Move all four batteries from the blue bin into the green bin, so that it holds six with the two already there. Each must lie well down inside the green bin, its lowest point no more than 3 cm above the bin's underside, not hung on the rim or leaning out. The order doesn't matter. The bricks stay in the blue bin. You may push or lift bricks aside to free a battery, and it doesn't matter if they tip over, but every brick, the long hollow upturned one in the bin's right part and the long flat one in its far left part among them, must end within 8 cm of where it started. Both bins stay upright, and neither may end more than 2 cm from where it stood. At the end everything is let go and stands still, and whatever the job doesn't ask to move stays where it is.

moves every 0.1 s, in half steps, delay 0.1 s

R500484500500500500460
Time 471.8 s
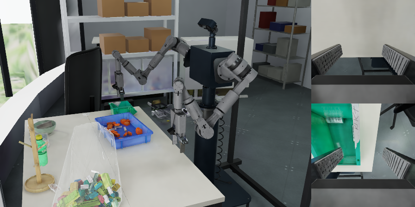C520 R437688783504600501464501593082e476656809 L528686589503600502465499594083e563664598

R503468497500498500460
R504456470500484500460
R508448443498470499475
R513470411497454501494
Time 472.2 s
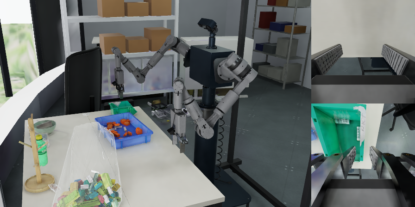C520 R438680779503600501456500590028e473652806 L528686589503600502465499594082e563664598

R517498387499440502500
R524508379498436499500
R524506379497438501500e496474447
R524504381497438501500e494470447
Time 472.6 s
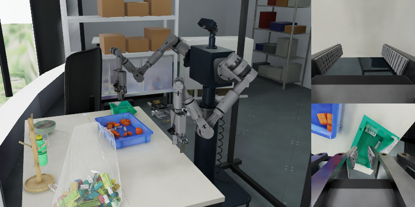C520 R441679756502600501422500562024e471647794 L528686589503600502465499594082e563664598

R524504381500436500500
R524506379498438499500
R524504379498438499500
R524506381498438499500
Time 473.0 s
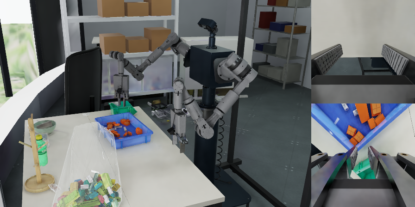C520 R445680730500600501402500518024e470639781 L528686589503600502465499594082e563664598

R525510384499438497500
R520532407501456498500
R519552428500472500500
R514550460499486497500
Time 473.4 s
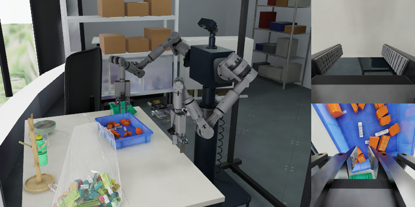C520 R448684707500600500402500479024e472632768 L528686589503600502465499594082e563664598

R512542485
R506524496
R506508500
R504502499
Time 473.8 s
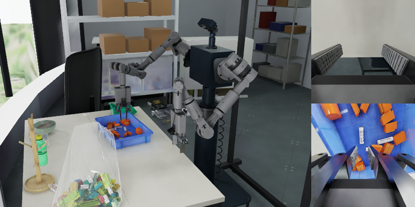C520 R449691703500600500403500476024e475633766 L528686589503600502465499594082e563664598

R503502499
R503504499
R504504499
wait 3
R504512489500498500500
R508524477
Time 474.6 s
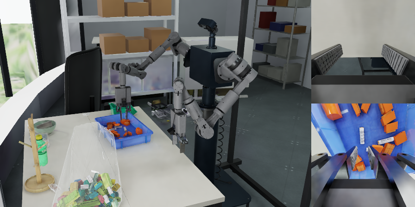C520 R449692703501600500403501475024e475633766 L528686589503600502465499594082e563664598

R513538469502496501500
R515550463
R513550477
R505546493
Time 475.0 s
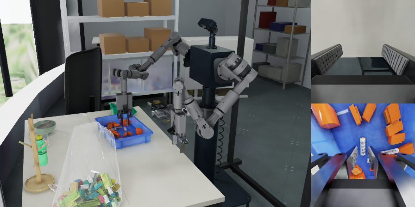C520 R452701696501600500404500473024e479633762 L528686589503600502465499594082e563664598

R503534499e495502509
R502522501e492498510
R499512502
R500504500
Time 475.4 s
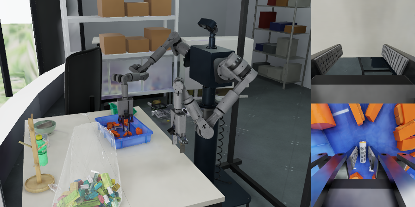C520 R453707695501600500404501473024e479634762 L528686589503600502465499594082e563664598

R500502500500498500475
R500500500500498500475
R500500500500500500486
R500502500500500500488
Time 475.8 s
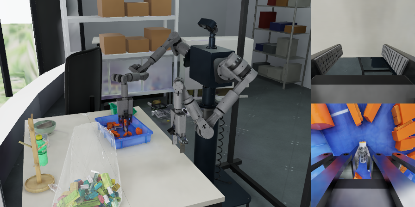C520 R452707695501600500404501472013e479634762 L528686589503600502465499594082e563664598

R500500500500500500488
R500500500500500500488e494496506
R501484503
R497468508
R497434509
R495402515
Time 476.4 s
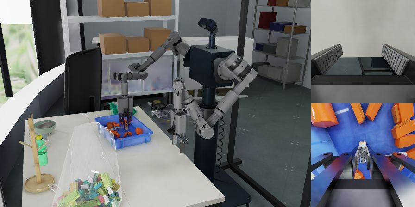C520 R453703697501600501404501472013e477633763 L528686589503600502465499594082e563664598

R485402541497498501490
R480412567
R474450597499496502490
R470482614
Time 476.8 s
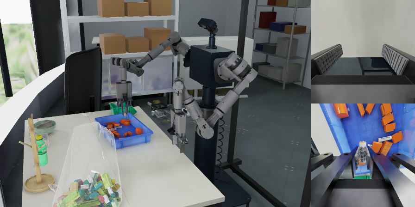C520 R450683708501600500405501470013e470629771 L528686589503600502465499594082e563664598

R468496625500496500490
R472502626500494500490
R469504627502494501490
R469504627
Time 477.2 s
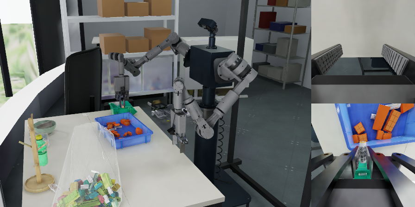C520 R444681734501600500406501466013e463635793 L528686589503600502465499594082e563664598

R473506618500496500490e497518597
R477510606e504516591
R488518570
R493524538
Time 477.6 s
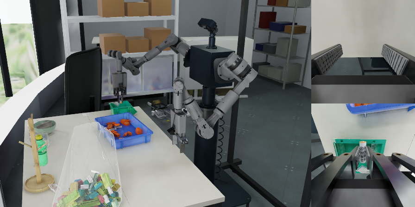C520 R438683758501600500407500464013e462638813 L528686589503600502465499594082e563664598

R499516515
R503504503
hold
hold
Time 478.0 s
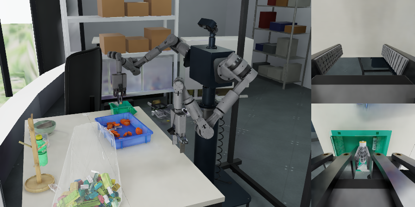C520 R438685761501600500407501464013e464640817 L528686589503600502465499594082e563664598

R502518501
R502534501
R503560503
R503582503501502498490
R505574504
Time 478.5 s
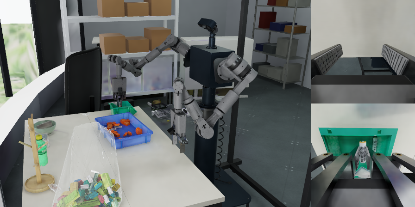C520 R436694761500600499407500464013e466643819 L528686589503600502465499594082e563664598

R506558500
R504540499
R504526501
R502514501500500500514
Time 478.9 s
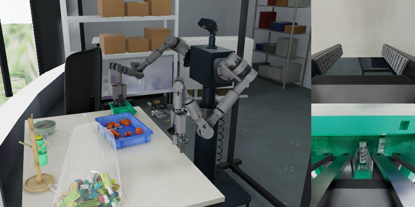C520 R437705761501600500406500465013e470648821 L528686589503600502465499594082e563664598

R503504499500500500514
R503500499500500500512
R503500499500500500505
hold
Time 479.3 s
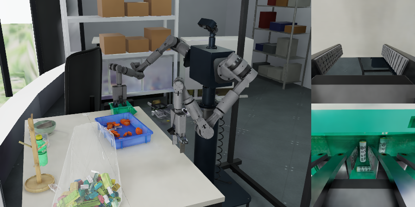C520 R437707761500600500406500465024e470649821 L528686589503600502465499594082e563664598

hold
R500486500
R500470500
R500434500
R498404499
